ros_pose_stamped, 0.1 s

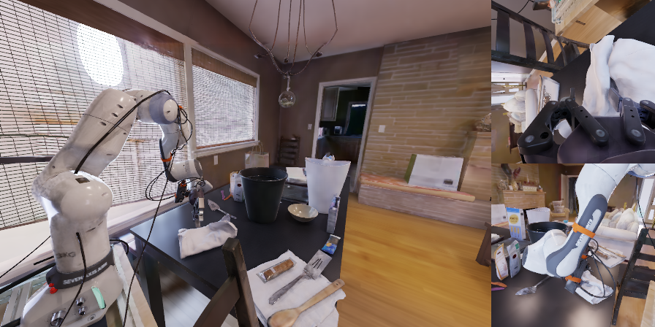R 380 53 91, -36 -77 -53, 1 57 -82, 60. Camera 25 -601 544, 69 69 -23, 71 -71 1
pose: {position: {x: 0.3802, y: 0.0535, z: 0.0907}, orientation: {x: -0.090, y: -0.870, z: 0.457, w: 0.161}}
gripper: {position: 0.0596}

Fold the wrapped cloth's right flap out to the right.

pose: {position: {x: 0.3717, y: 0.0403, z: 0.0733}, orientation: {x: -0.088, y: -0.876, z: 0.448, w: 0.156}}
gripper: {position: 0.0599}
